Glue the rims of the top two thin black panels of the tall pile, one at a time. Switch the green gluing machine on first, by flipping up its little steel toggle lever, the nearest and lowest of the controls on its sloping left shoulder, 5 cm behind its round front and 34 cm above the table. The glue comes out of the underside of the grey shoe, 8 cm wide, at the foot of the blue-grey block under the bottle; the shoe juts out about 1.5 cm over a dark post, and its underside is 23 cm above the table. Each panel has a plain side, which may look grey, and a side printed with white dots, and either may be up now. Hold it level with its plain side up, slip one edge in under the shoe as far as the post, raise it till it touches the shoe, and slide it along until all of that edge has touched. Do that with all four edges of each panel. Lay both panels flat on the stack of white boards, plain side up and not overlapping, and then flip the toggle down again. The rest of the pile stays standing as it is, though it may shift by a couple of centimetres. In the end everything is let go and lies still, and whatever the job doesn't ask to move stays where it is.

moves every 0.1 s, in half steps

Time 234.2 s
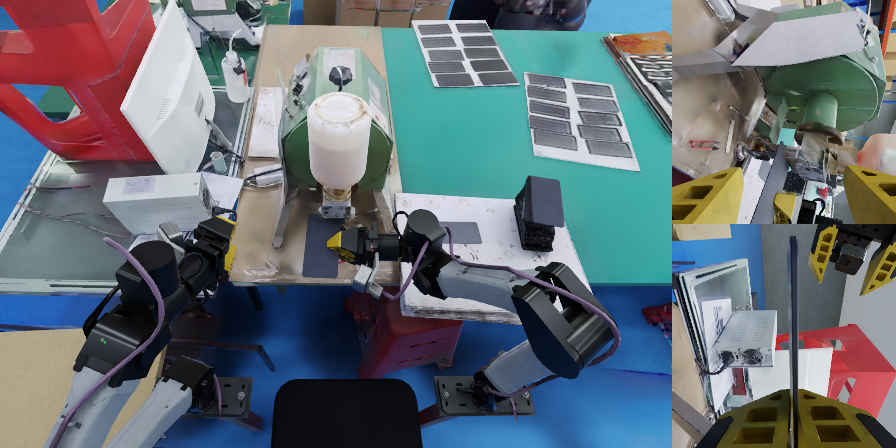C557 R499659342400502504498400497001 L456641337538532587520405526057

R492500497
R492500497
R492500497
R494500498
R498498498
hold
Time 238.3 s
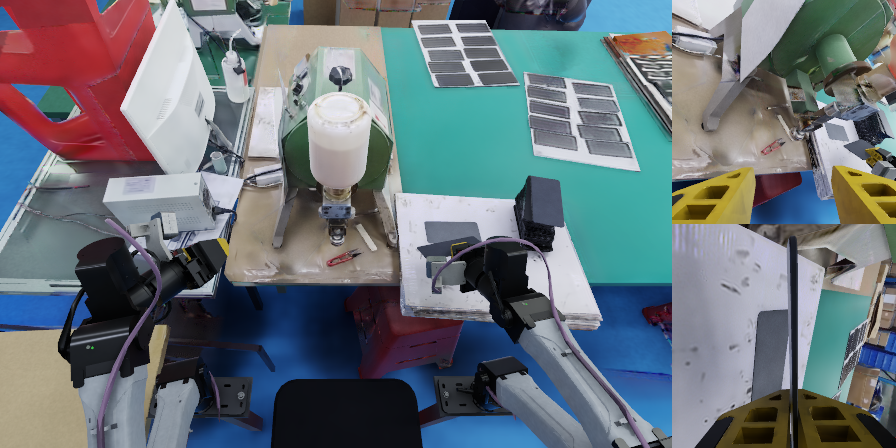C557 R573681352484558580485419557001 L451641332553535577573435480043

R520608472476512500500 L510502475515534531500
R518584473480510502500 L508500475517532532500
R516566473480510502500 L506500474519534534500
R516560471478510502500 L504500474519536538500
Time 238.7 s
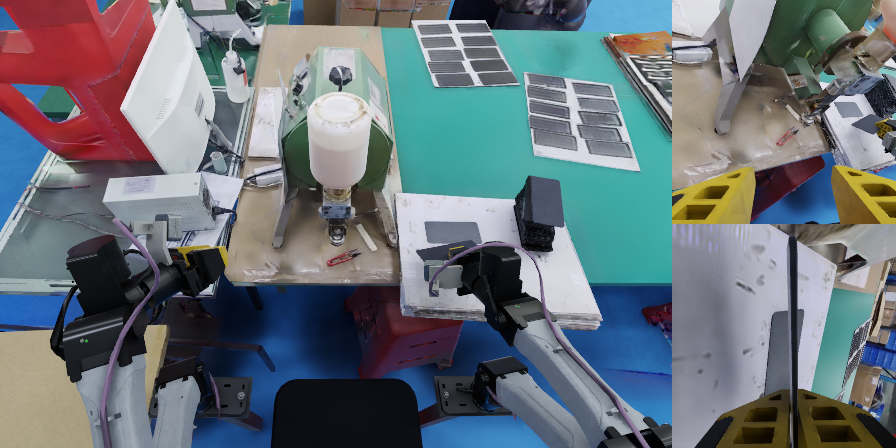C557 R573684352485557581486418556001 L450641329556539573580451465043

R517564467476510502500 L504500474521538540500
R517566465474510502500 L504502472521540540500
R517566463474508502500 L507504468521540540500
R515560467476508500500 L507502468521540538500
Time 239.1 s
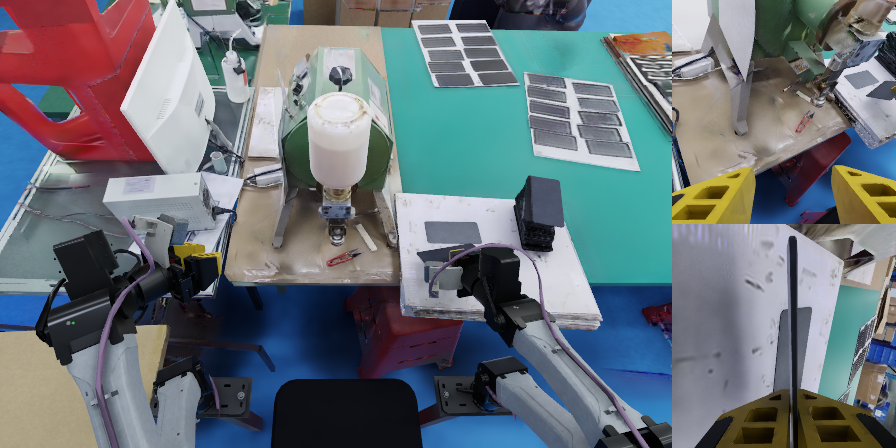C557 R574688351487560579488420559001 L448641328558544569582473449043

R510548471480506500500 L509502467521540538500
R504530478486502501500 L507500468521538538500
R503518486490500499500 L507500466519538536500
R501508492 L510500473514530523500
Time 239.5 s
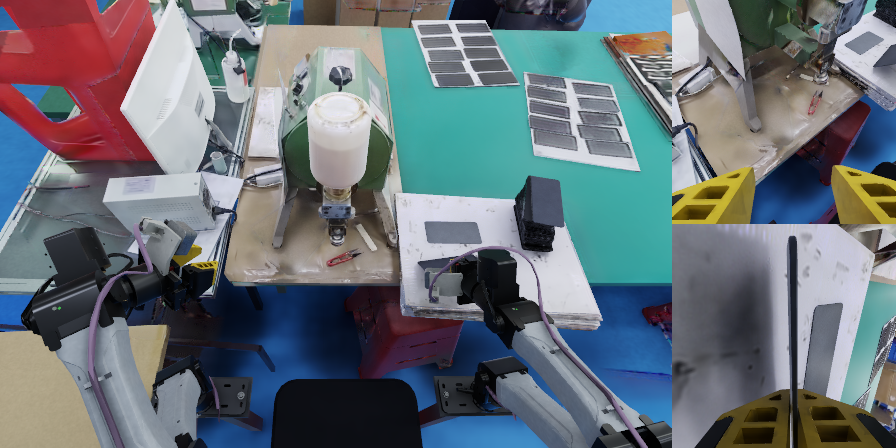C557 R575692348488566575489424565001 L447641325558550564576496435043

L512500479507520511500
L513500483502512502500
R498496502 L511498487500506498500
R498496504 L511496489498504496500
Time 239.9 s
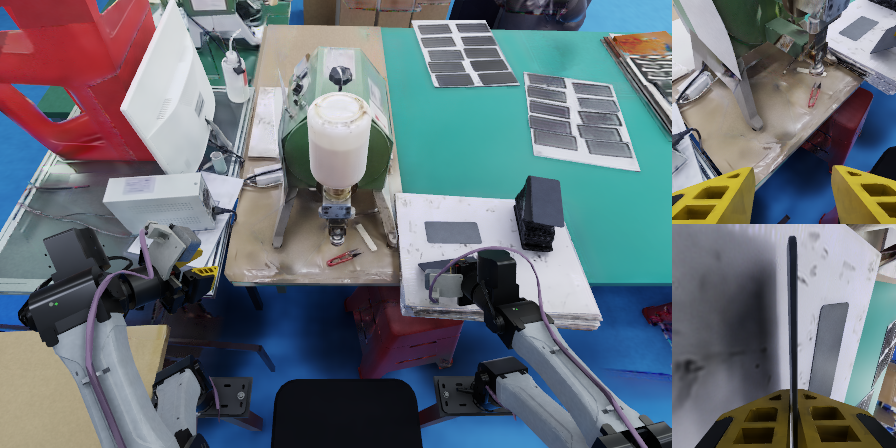C557 R575693348488566574489425566001 L448642324559551562572502430043

R498496504 L511496489499502494500
R498496502 L509494491499502494500
R498496504 L506494495
R498496502 L504494496
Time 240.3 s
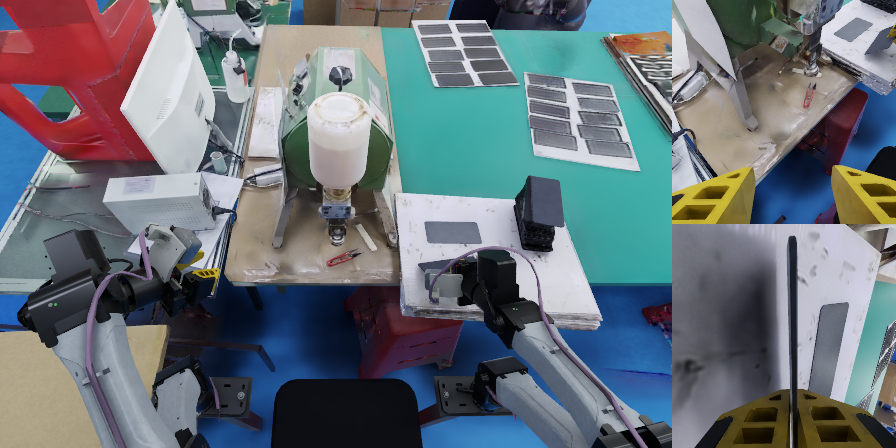C557 R575693348488566574489425566001 L449641323561551561571500429043

R498496502 L502498500
R498496502
R498496502
R498496502
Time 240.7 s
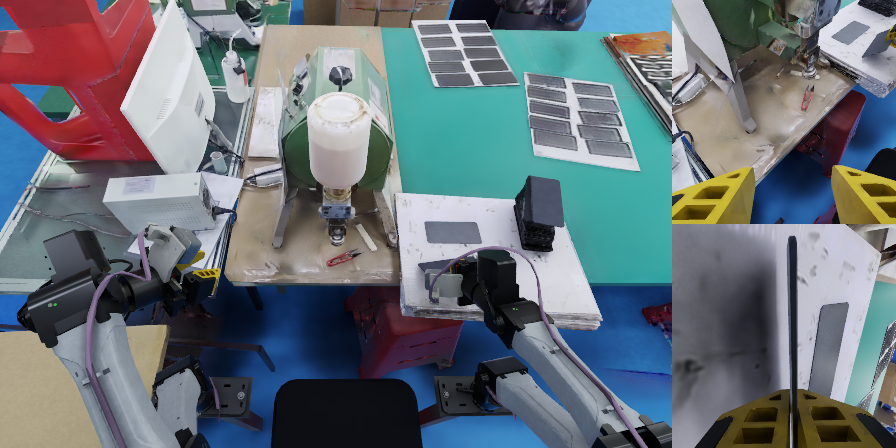C557 R575693348488566574489425565001 L449641322561550561571499429043

R498496502
R500496502
R500496502
R500496502
R500496502
R500496502
R500496502
R500496502
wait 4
R500502502
R500508502
R500514502
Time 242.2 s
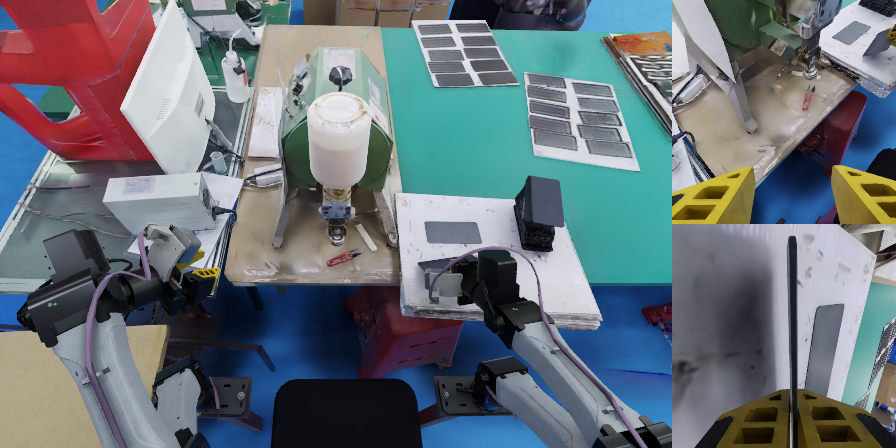C557 R575692348488565575489424564001 L449641323561550561571500429043

R500522500
R500532496
R503538492
R503540490494500500500
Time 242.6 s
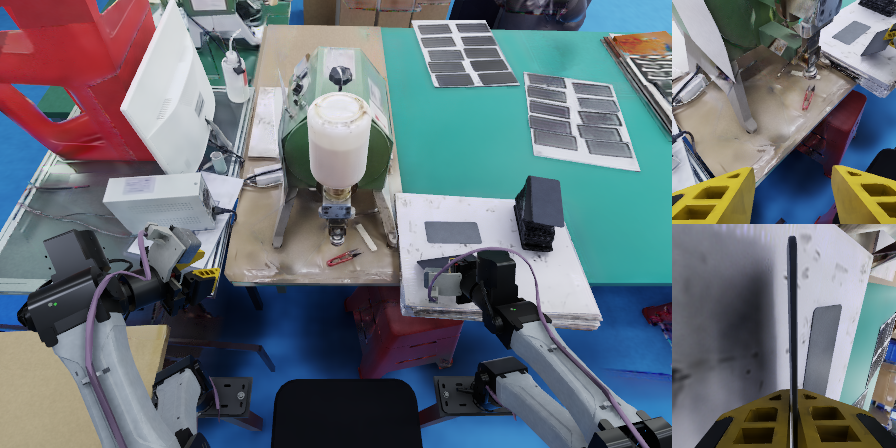C557 R575693349488564576489423563001 L449641323561550561571500429043

R503540490
R503540490
R503540490
R503538492
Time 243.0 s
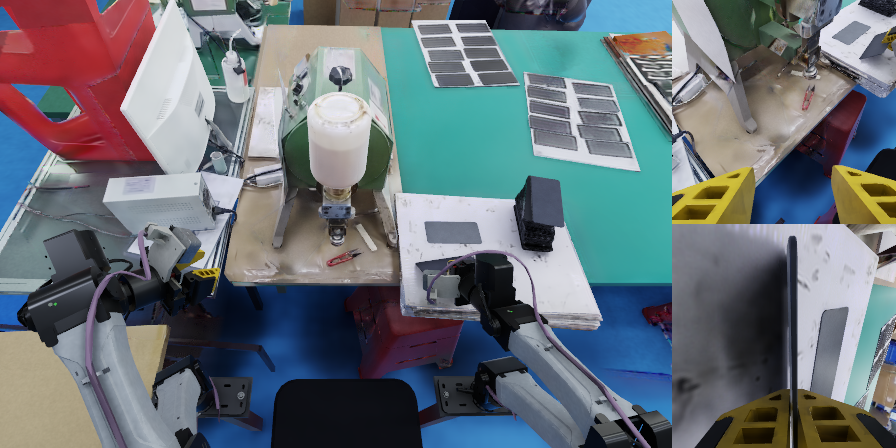C557 R575695349487563576489423562001 L449641323561550561571499429043

R503540490494502500500
R505540488492502497500
R500500500500500500500
R500500500
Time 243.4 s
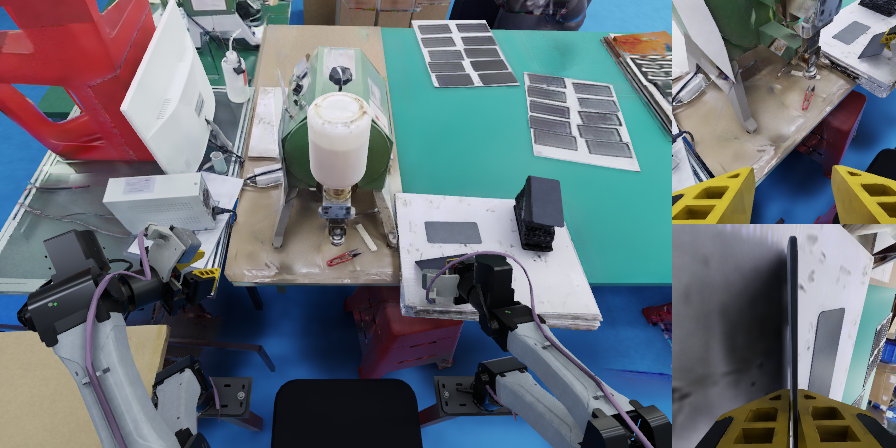C557 R574695350487562578489421561001 L449641323561550561571499429043

hold
R500504498
R500506496
R500506496
R502508496
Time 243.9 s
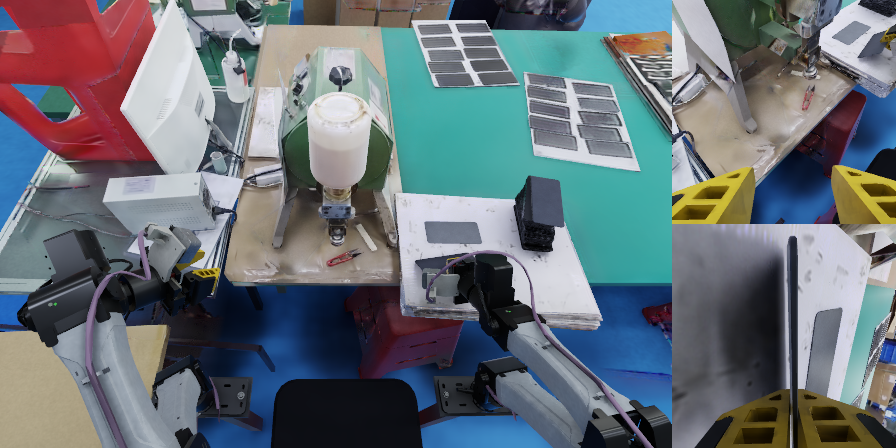C557 R574695350487561578489421560001 L449641323561550561571499429043

R502506496
R502506498
R500504498
hold
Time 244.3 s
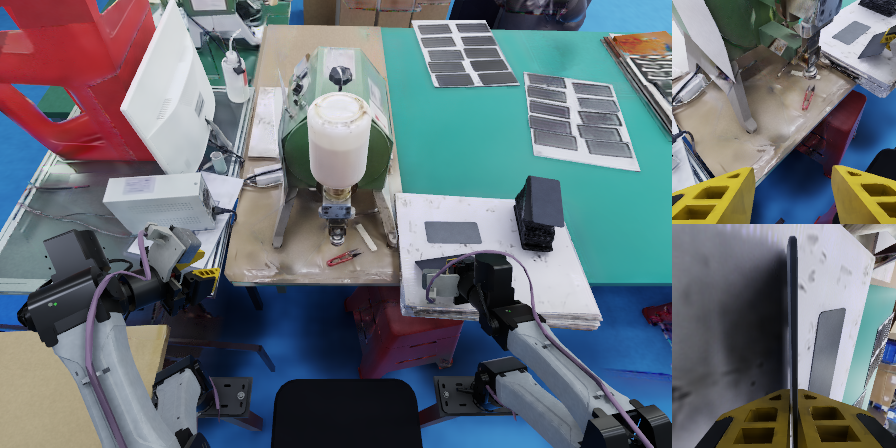C557 R574696350487562577489422561001 L449641323561550561571499429043

hold
hold
R502502498500500500540
R502502498500500500540
R500502498500500500529
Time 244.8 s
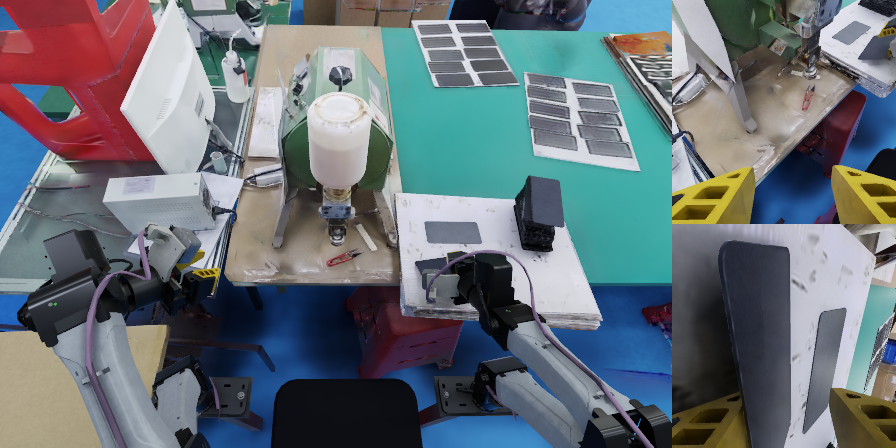C557 R574696350487562577489422561041 L449641323561550561571499429043

R500500500502500500506
R501504490
R504508480
R507514468
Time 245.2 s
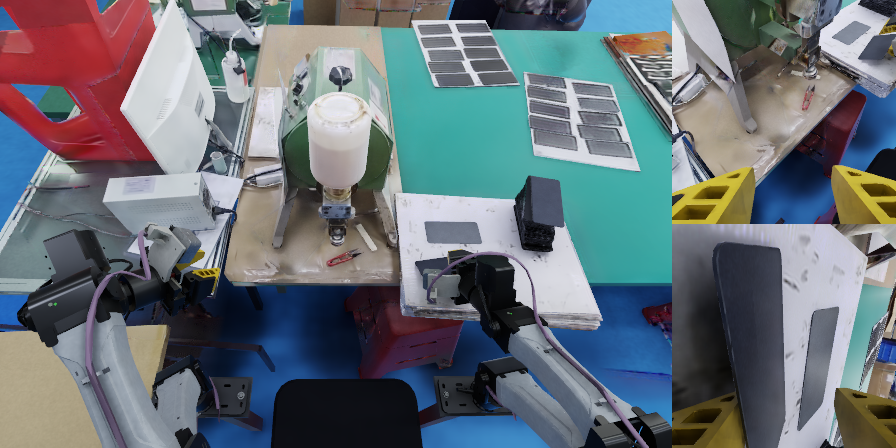C557 R575694349487560579490420559045 L449641323561550561571499429043

R509528461
R510532453492500499500
R508532447492500499500
R509522441492500499500
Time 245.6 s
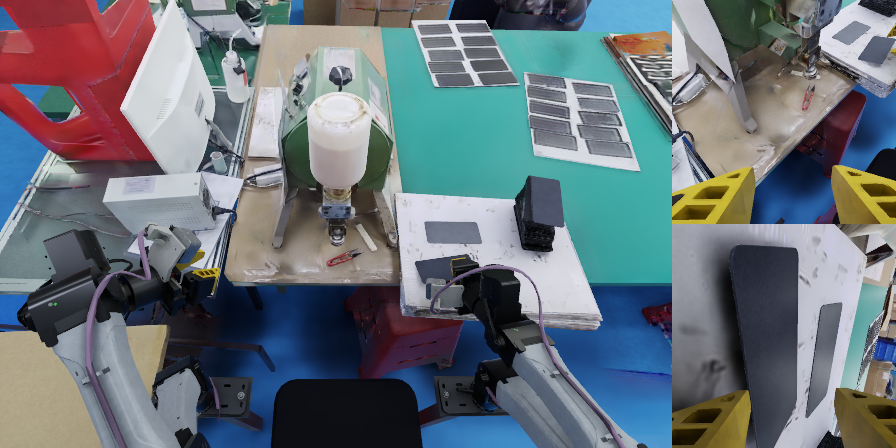C557 R576694344486558580490418557045 L449641323561550561571499429043

R509518437490500497500
R511498441486500497500
R510484447484500497500
R508448456486500497500
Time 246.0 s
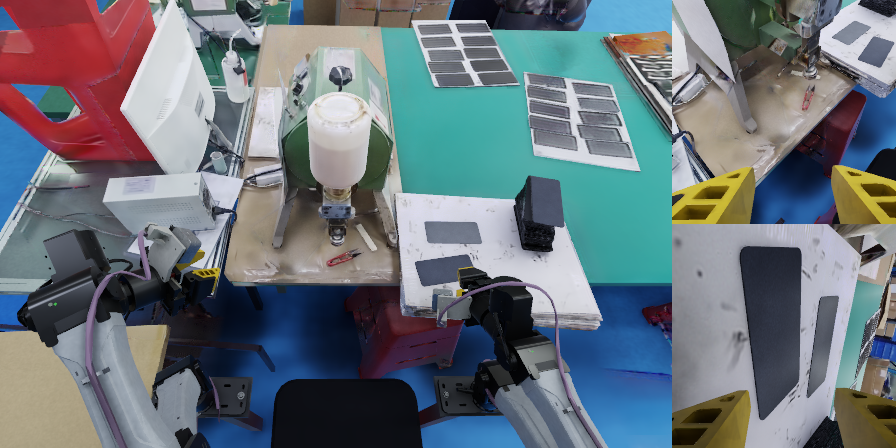C557 R577689337487558580490418557045 L449641323561550561571499429043

R505416466490500499500
R510444495480502498540
R513486517468504497540
R515526537456504496523
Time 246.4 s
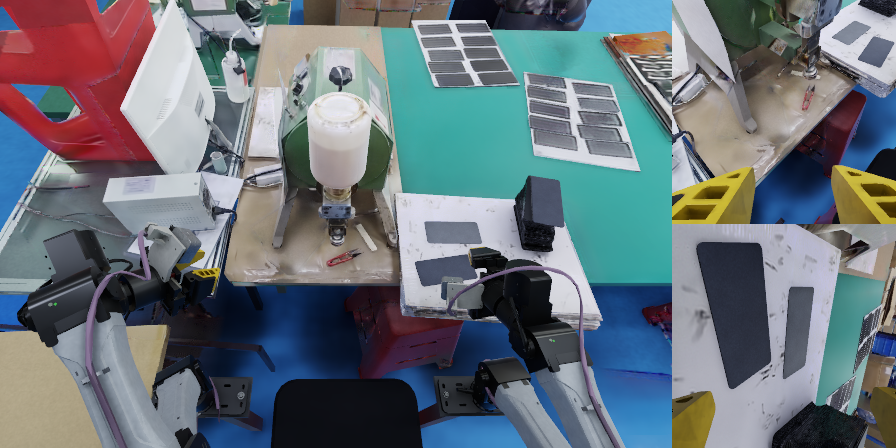C557 R579679338489565576491424564085 L449641323561550561571499429043

R512526543456502498500
R512506551464502499500
R509496555468500499500
R511500557466500501500
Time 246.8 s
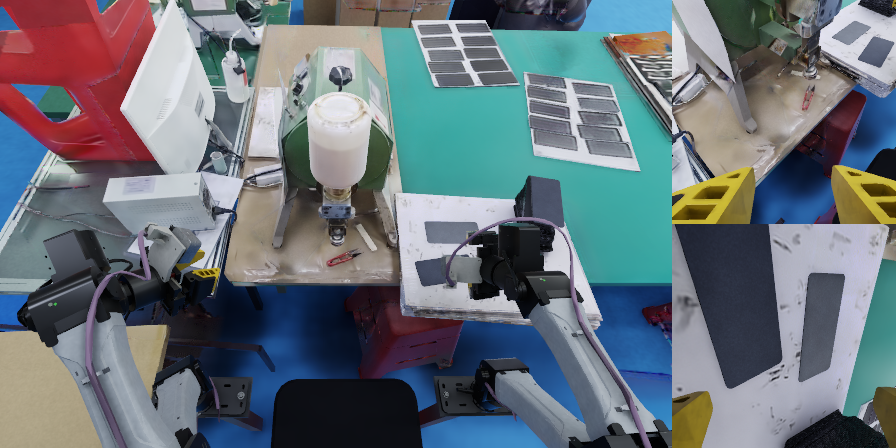C557 R582681347493580559492440580087 L449641323561550561571499429043

R513506555462502501500
R514508553458504501500
R514508551456504500500
R514512543456504500500
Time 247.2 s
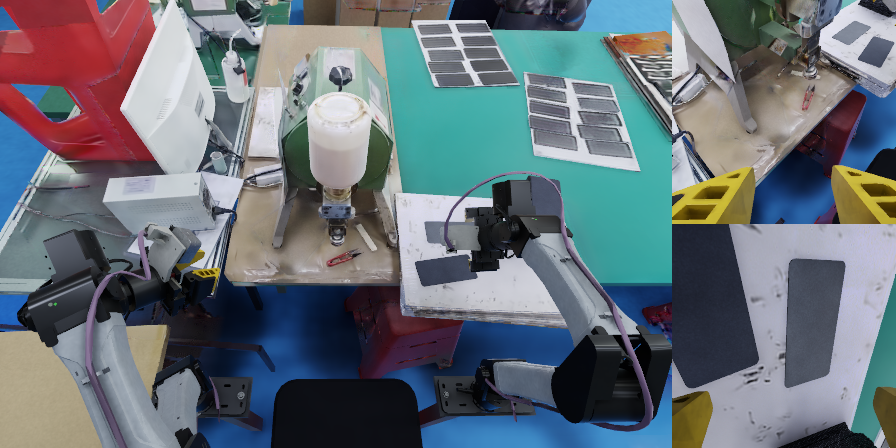C557 R584681360495590543495457590087 L449641323561550561571499429043

R517516538454504500500
R518516530452504498500
R518516526452504498500
R518518520452504498500
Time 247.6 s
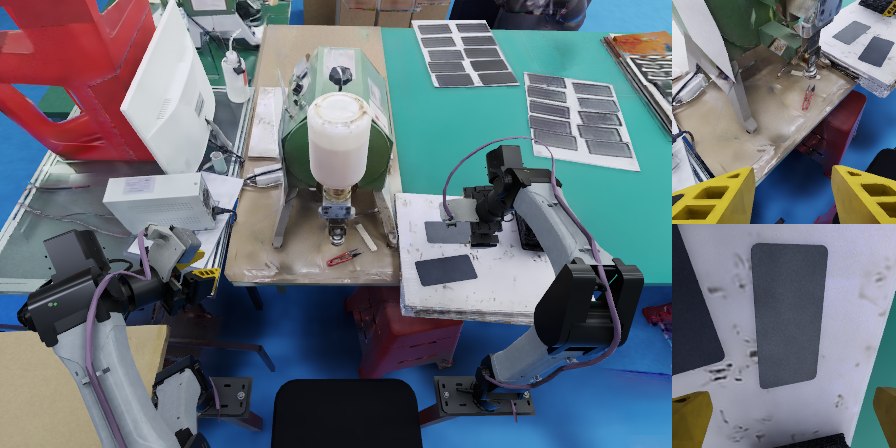C557 R587681372496596527497473596087 L449641323561550561571499429043

R519522514452506498500
R517530507452506498500
R516538503452506498500
R513548489460504499500
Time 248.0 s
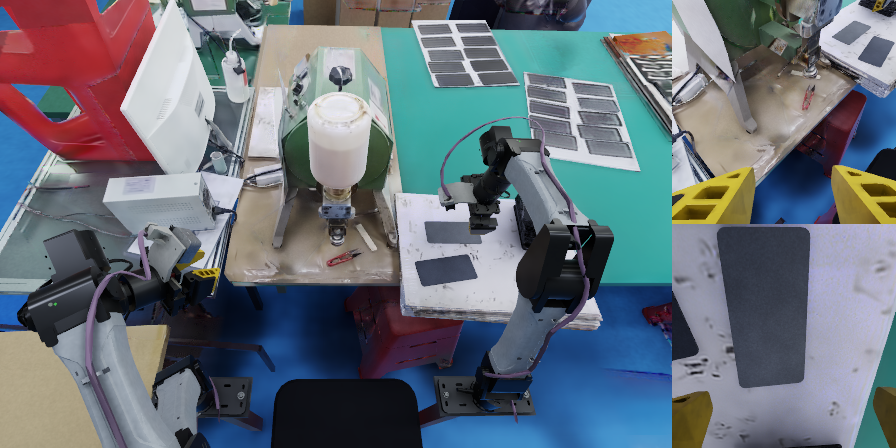C557 R589684381498599512498488599087 L449641323561550561571499429043

R510552479466504499500
R506548470474504500500
R506540474480504500500
R504538478484504501500
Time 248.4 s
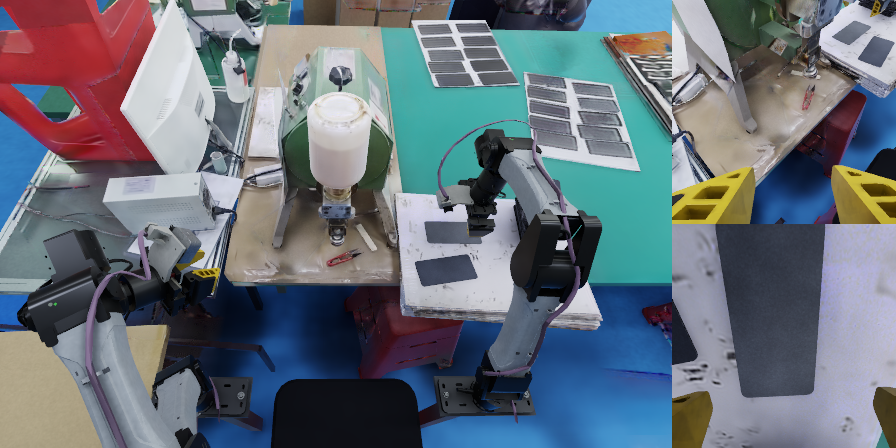C557 R589688380498600505499495600087 L449641323561550561571499429043

R504540478486504499500
R504546478486504499500
R504546478486504501500
R503542482488504501500
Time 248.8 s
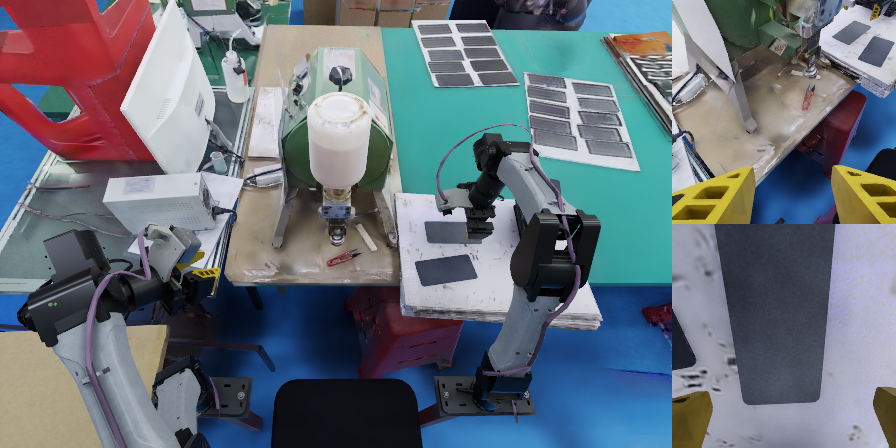C557 R589691380498600504499496600087 L449641323561550561571499429043

R503540482488504501500
R501536482488504501500
R502532480488504501500
R502528480486502501500
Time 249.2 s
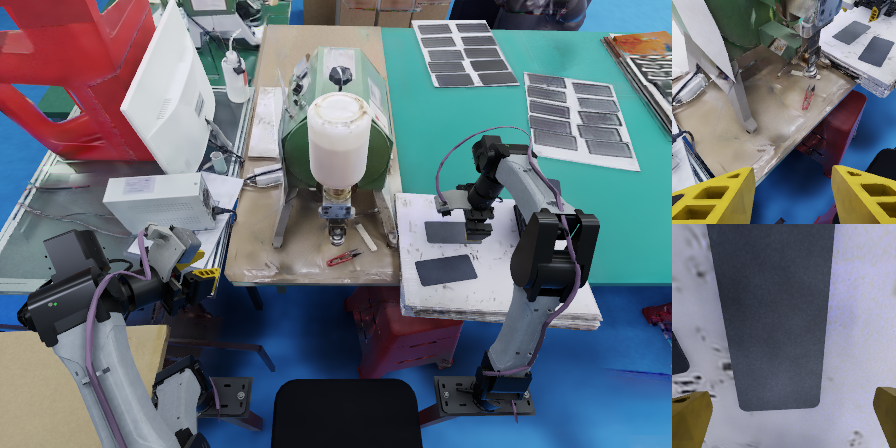C557 R589692380498600505499495600087 L449641323561550561571499429043

R502526478486502501500
R502524478486502501500
R502524478486502501500
R502522480488502501500
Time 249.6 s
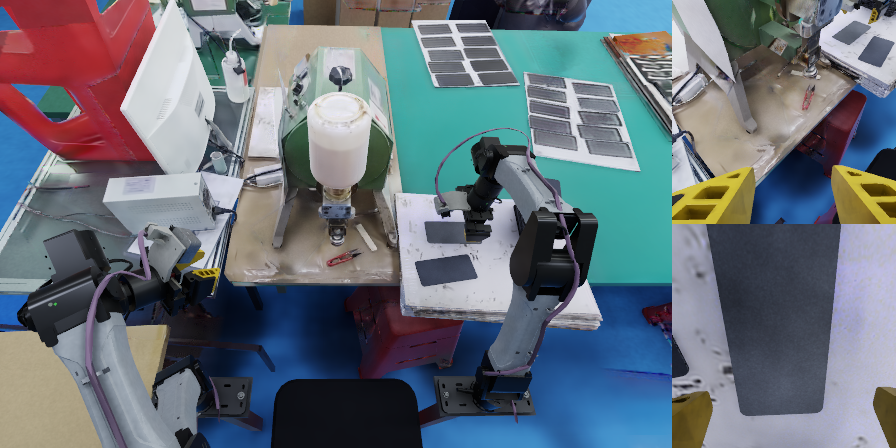C557 R589694379498600502499498600087 L449641323561550561571499429043

R501516482490502501500
R501506486492502499500
R501500492
R500498496
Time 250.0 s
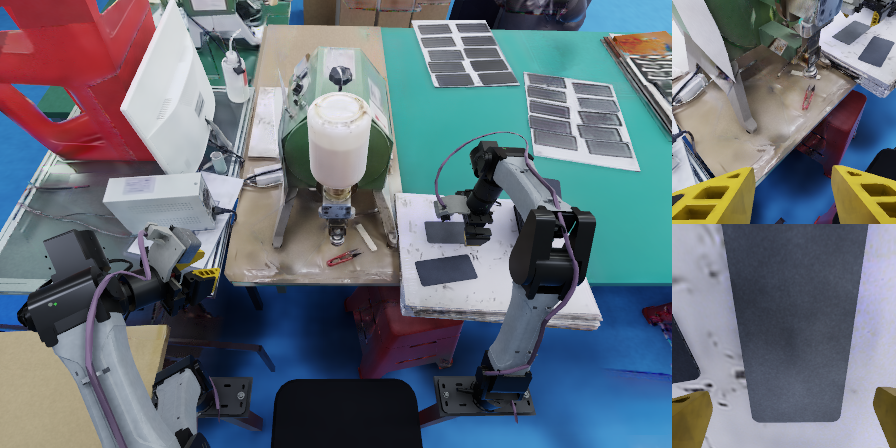C557 R590696377498600498500502600087 L449641323561550561571499429043

hold
R500496502
R500496504
R500498504
R500496504
R500496504
R500496504
R500496504
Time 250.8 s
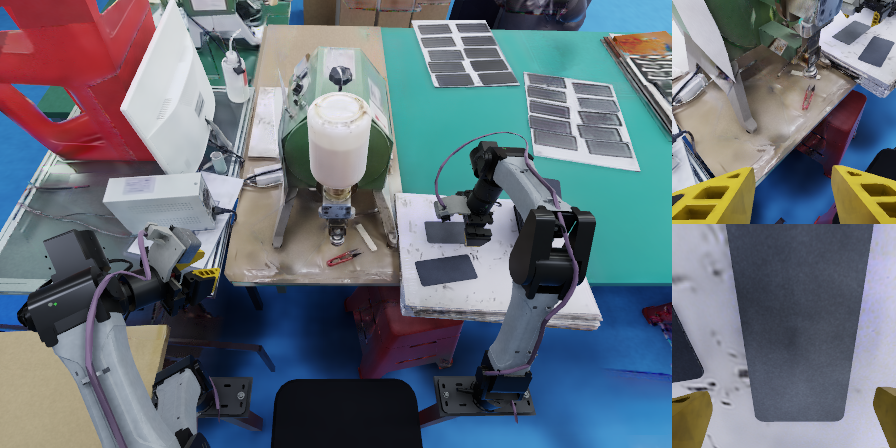C557 R590696377498600498500502600087 L449641323561550561571499429043

R500498504
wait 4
R500506502
R502512502
R502514502
R502520502502500498500
R502524502
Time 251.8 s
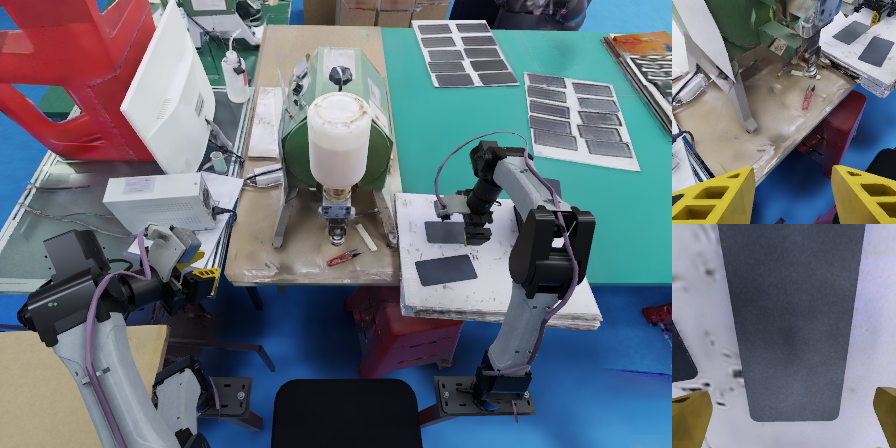C557 R590696378499600499500501600087 L449641323561550561571499429043

R502526500
R502526500500500496500
R502528500
R502526498
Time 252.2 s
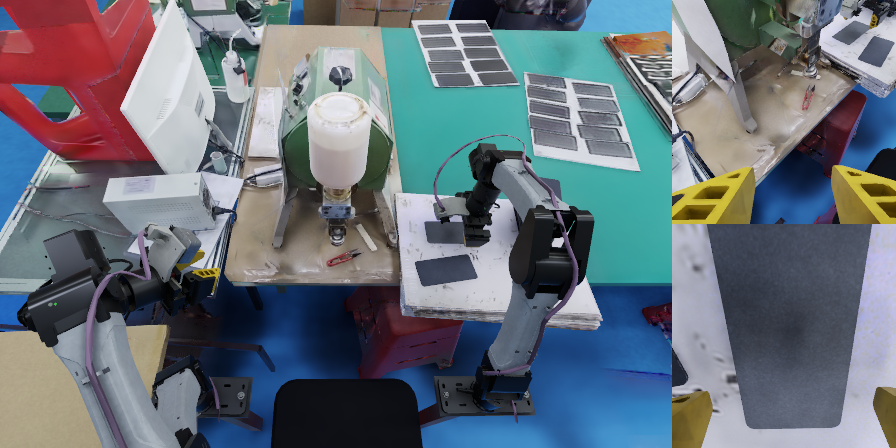C557 R591699378500600499500501600087 L449641323561550561571499429043

R502526498
R502524498
R500526496
R500528496
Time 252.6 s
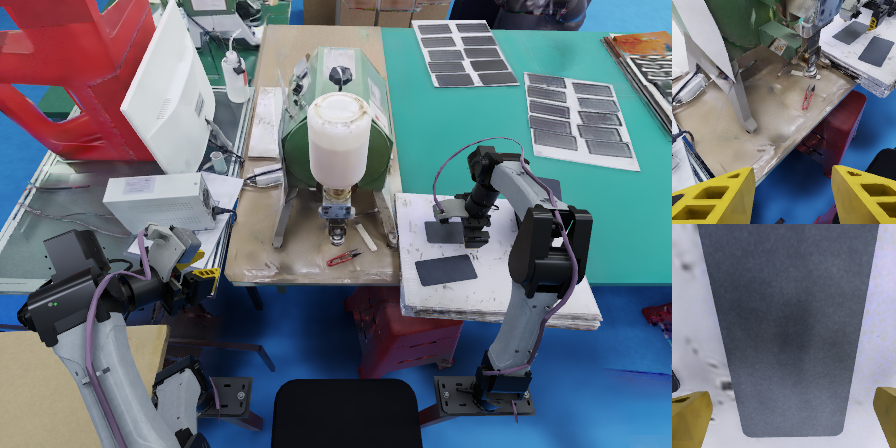C557 R591700378501600499500501600087 L449641323561550561571499429043

R500530496
R500530498
R500530498
R500528498
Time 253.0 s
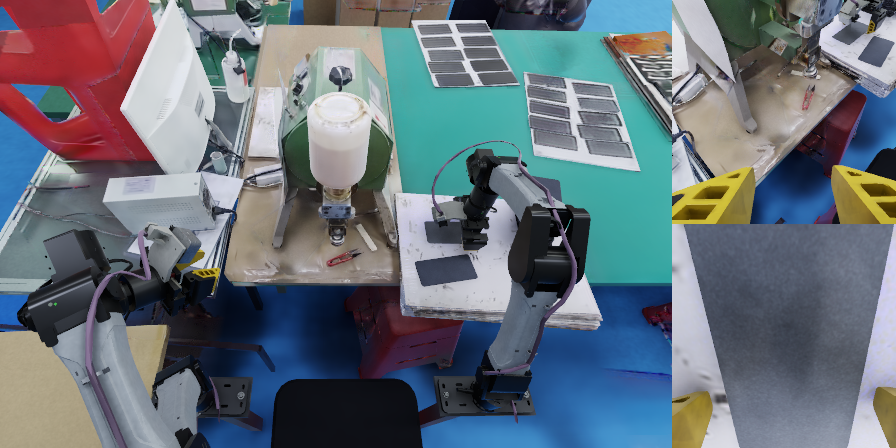C557 R591703378501600499500501600087 L449641323561550561571499429043

R500528496
R500500500
hold
hold
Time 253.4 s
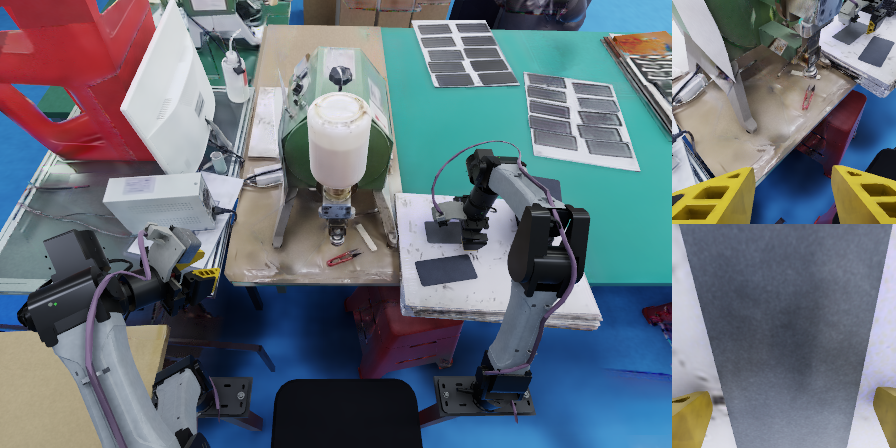C557 R591703378501600499500501600087 L449641323561550561571499429043

hold
R500502498
hold
hold
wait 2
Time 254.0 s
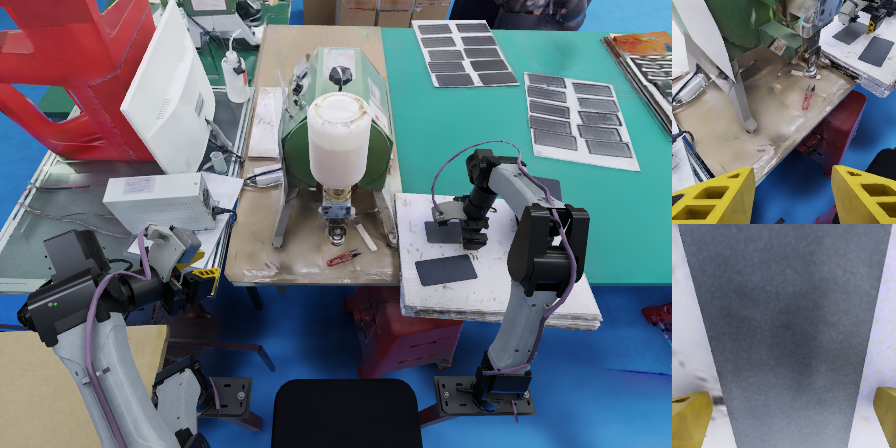C557 R591703378501600499501501600087 L449641323561550561571499429043

R500500498500500500476
R500502498500500500476
R500502498500500500487
R500502498500498500494
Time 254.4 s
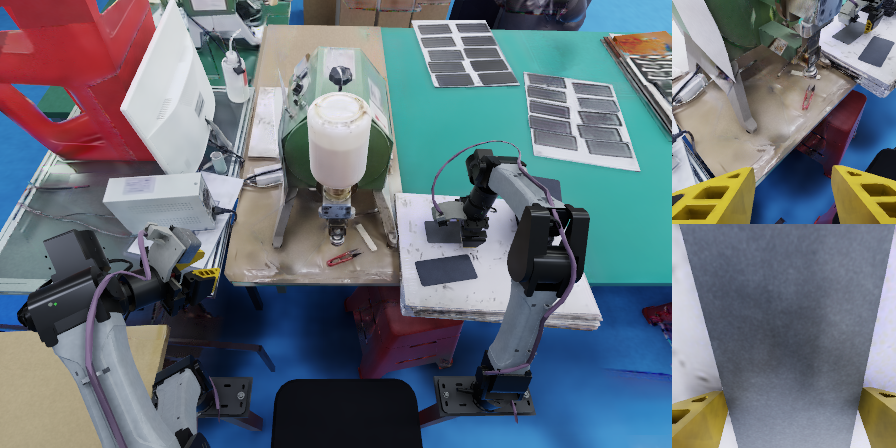C557 R591703378501600499501501600070 L449641323561550561571499429043

R500502498500498500494
R500502498500500500494
R500502498500500500504
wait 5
R500492498 L515502493511510507500
R500482498 L529502488523520512500
R500464498 L539504485535528519500
R498446498 L541500487540532521500
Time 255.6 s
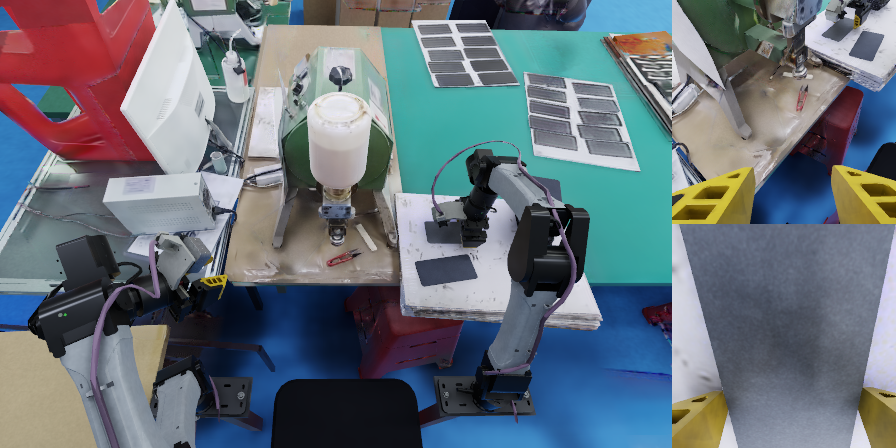C557 R591702378501600498501502600070 L453643320565548559564508423043

R491428483502498502500 L539496491544532524500
R482416472504496504500 L537496495546532524500
R470416449503494508500 L530496498544528524500
R457418434505492510500 L526494500542524522500
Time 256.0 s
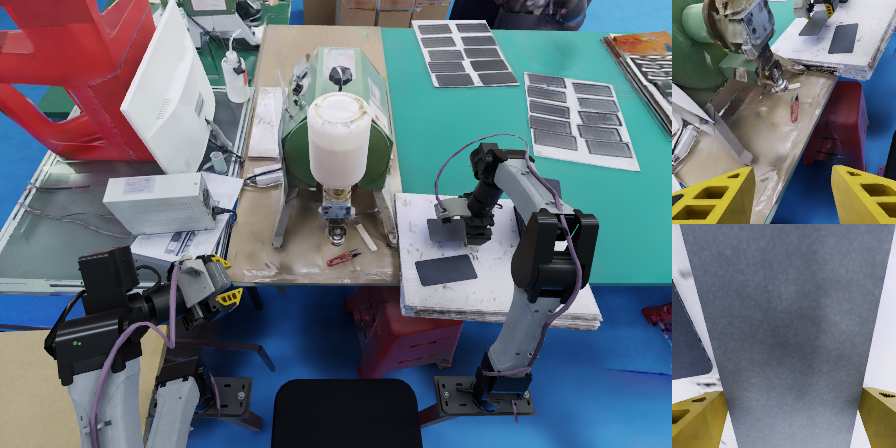C557 R590694374500600499500501600070 L460644316571544555546529416043

R454434428503492512500 L520492506537518517500
R450442426501492514500 L522492506535518517500
R452446430501492514500 L522490504535518515500
R453448432501494514500 L522490504535516515500
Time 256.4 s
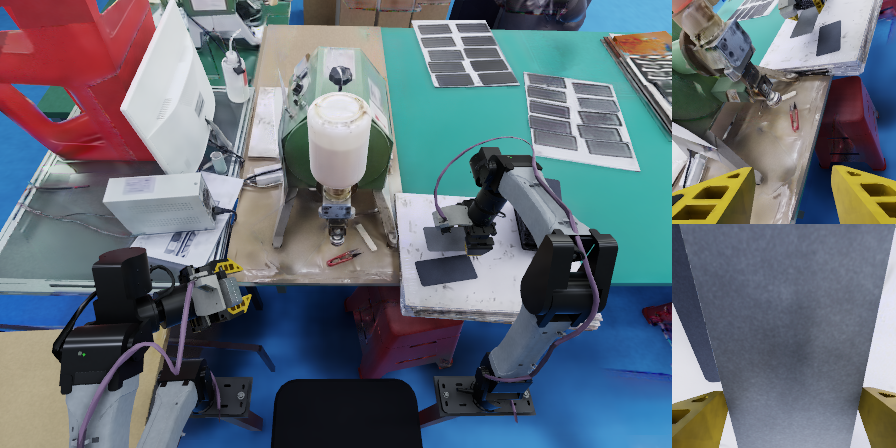C557 R584687363496600499495501600070 L465645315575542551532544416043

R452446430503494516500 L520490504537514515500
R450444428503494516500 L522490504537516515500
R452448430503494516500 L522488506537514513500
R450448428501494516500 L522488506537514513500
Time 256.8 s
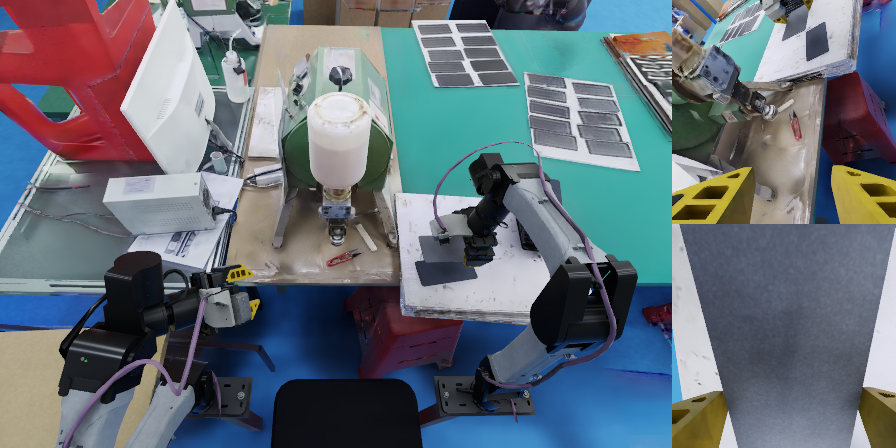C557 R577680353491600500491499600070 L469646313578542546518556419043

R450448424501496516500 L524488506541516513500
R454450426499496516500 L522486506539514513500
R448450425499496516500 L522486506541516513500
R444452425499496516500 L524484506543516514500
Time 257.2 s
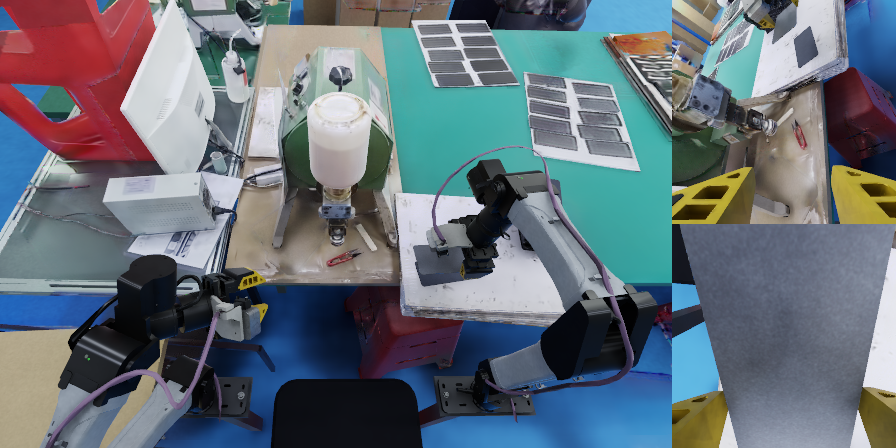C557 R571674342486599501487498599070 L473648311580542542504567426043

R447460433497496516500 L522484506541516511500
R441460435495496518500 L526484504541516511500
R435462438495496518500 L528484504543518512500
R438468447495498516500 L526484504539516509500
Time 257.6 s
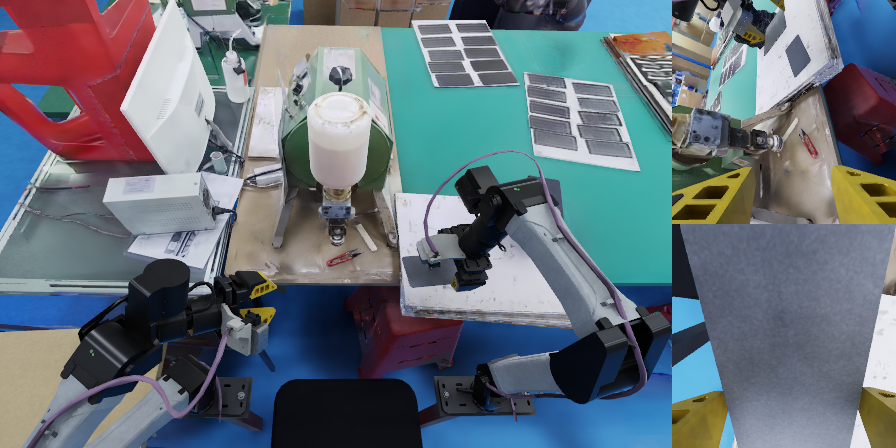C557 R562670334481598499482498598070 L478648309583542538490577437043

R432468450495498518500 L525486508539516509500
R426468454495498518500 L529488508541518511500
R429470460495498518500 L530488506537518509500
R422470467495498518500 L532488505537518509500
